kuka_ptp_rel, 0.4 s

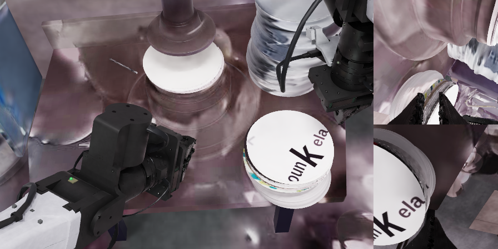R joints 11 104 90 -76 0 -6, 327 -163 128, -1 0 -100, 30 -96 -1, 0. L joints -27 59 23 3 4 -94, 279 73 112, 70 -44 -55, 53 -20 83, 16. Camera -118 1 705, 59 10 -80, 6 -99 -8

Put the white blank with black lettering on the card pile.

L: PTP_REL {A1 4.16, A2 -0.64, A3 -10.25, A4 18.11, A5 15.19, A6 5.17}
L: GRIP(24.4)
